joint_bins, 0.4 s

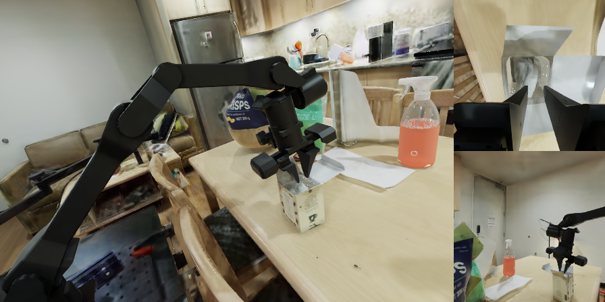R joints -4 141 129 -68 1 -83, 517 -39 128, 17 -4 -98, 97 -18 17, 22. Camera 211 -376 408, 36 85 -38, 85 -46 -23

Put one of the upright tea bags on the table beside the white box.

128 128 120 136 130 130 66
